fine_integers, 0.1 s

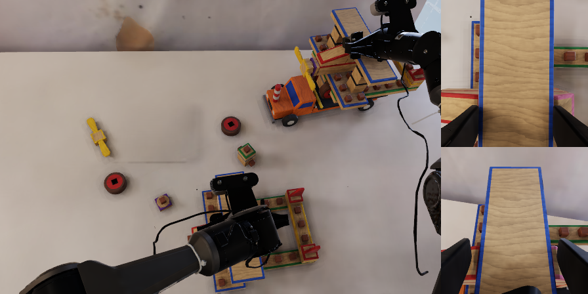R 622 -278 220, 74 23 -63, 23 -97 -8, 77. L 233 11 119, 34 6 -94, 14 -99 -1, 63. Camera 10 47 845, 48 0 -88, -1 -100 0
62242,-27850,21961,-26810,-2572,-12534,7695,23291,1068,11913,-30551,-2049,-5342,6322

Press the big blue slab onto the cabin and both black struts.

62142,-27849,21850,-26838,-2588,-12468,7810,22815,1488,11009,-30377,-2099,-4872,2297
